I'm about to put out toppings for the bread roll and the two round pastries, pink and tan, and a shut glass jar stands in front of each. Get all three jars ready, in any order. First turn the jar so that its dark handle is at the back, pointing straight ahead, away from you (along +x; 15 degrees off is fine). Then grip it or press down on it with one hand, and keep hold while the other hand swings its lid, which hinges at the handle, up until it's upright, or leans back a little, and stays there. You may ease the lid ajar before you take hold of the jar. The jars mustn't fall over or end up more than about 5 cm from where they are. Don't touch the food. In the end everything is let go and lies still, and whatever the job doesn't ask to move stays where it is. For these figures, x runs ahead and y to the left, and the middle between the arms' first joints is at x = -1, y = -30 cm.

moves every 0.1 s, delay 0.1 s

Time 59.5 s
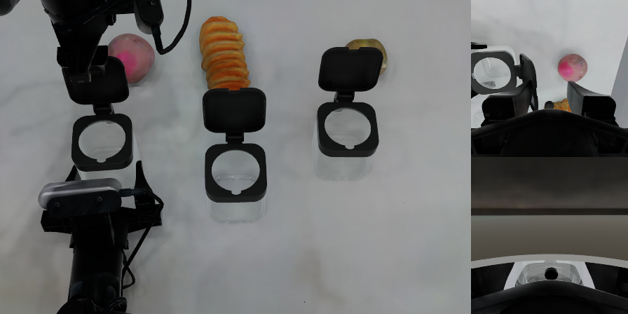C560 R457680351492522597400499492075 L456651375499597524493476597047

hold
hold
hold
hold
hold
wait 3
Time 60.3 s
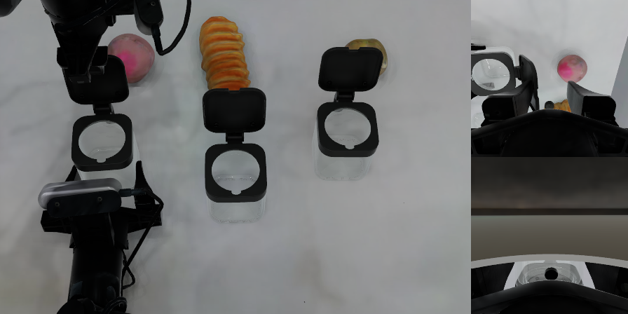C560 R457680351492522597400499492075 L455651375499597525494475597047

hold
R501500501500500499525 L500495499501500500540
R501499501500500499525 L500491499502500500540
R501498498500500500515 L501484497503500499538
R501497495 L501478495504500499518
R502497487499500499500 L501474494504500499506
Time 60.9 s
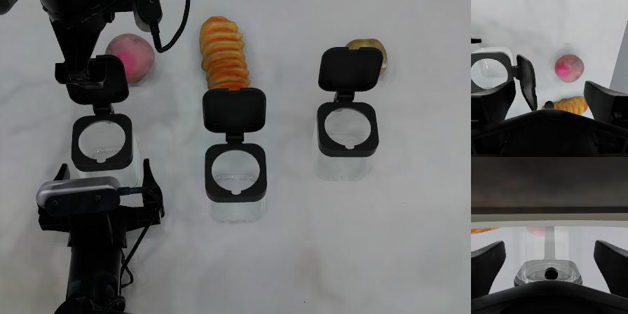C560 R457678351492522597400498492098 L455648375499596528494472596098

R503496480 L501473493504500499500
R504495471498501498500 L502473492503500499500
R505495466497501499500 L503474491503500499500
R506495470496501499500 L498478486
R506496476497501499500 L492481481500500499500
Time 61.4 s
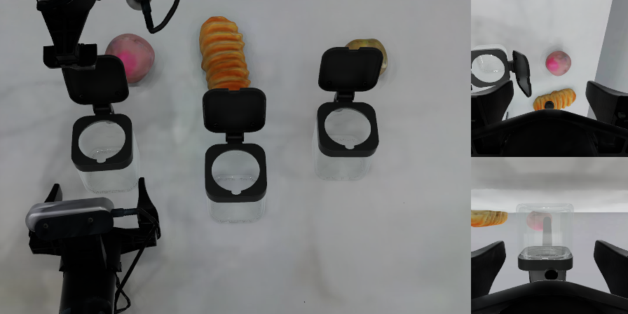C560 R456674339491525596400498491098 L455637375501594535493465594098

R507497485497501499500 L485485477500500499500
R507498491497501498500 L479488477
R507499496497502498500 L476490478502500499500
R505500500497502499500 L476491479
R504502502498501498500 L481494480502500498500
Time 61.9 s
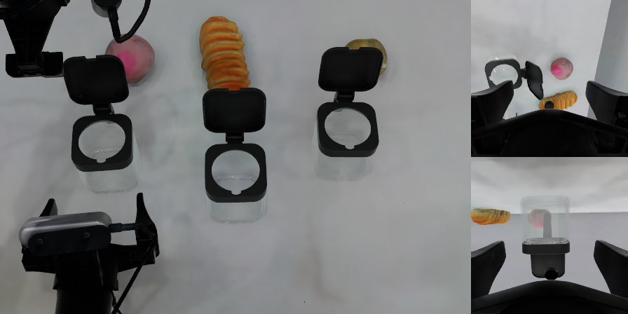C560 R457671335492528596400497492098 L446633367499593536494464593098

R504503503 L484495482
R503503503 L493497488
R504504503 L499498492
R504505503 L503499495
R504505503 L503499495
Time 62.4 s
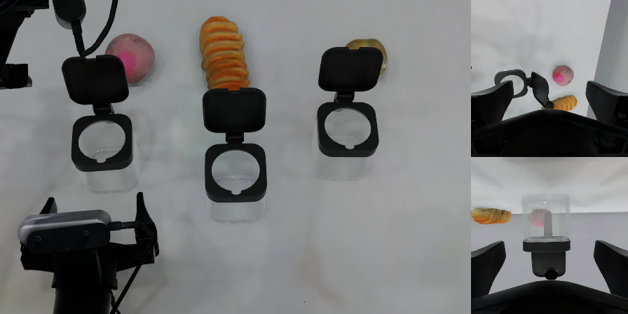C560 R457670335492529595400497492098 L441631363500593538494462592098

R504505503 L503499495
R504505503 L503499495
R504505503 L503499495
R504505503 L503499495
R503504502 L503499495
R502503501 L503500496
R500502500 L502500497
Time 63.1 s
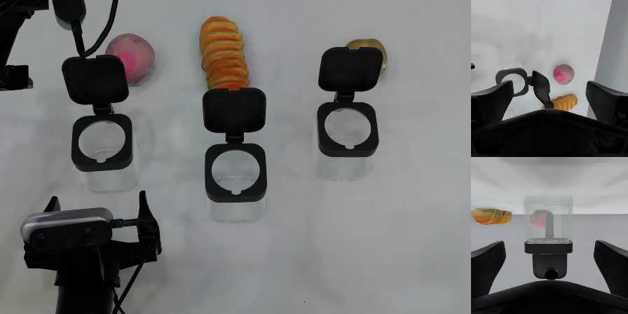C560 R458671336492529595400499492098 L442631362501593537493463593098

hold
hold
hold
hold
hold
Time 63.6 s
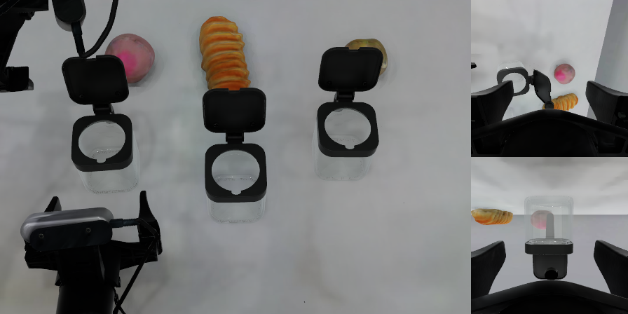C560 R458671336492529595400499492098 L442631362501593537493463593098

hold
hold
hold
hold
hold
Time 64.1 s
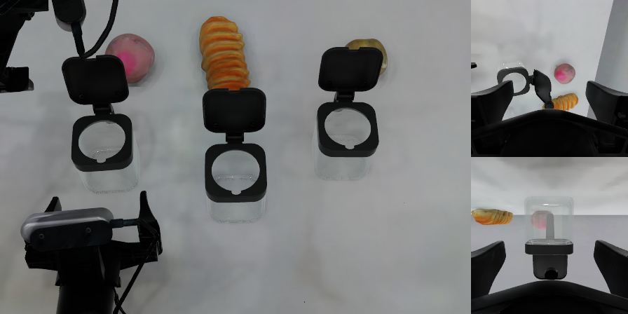C560 R458672336493529595400499492098 L442631362501593537493463593098

hold
hold
hold
